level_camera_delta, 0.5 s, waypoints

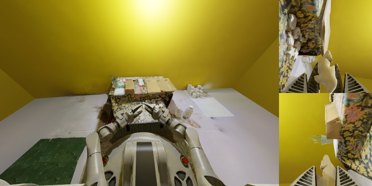R 46 551 497, -70 2 71, -1 100 -4, 35. L 10 547 458, 70 10 70, -1 -99 15, 67. Base. Camera 756, 0 63 78, 100 1 0

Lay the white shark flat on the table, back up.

R459546508518481443488 L363492438517510563501 B500500500
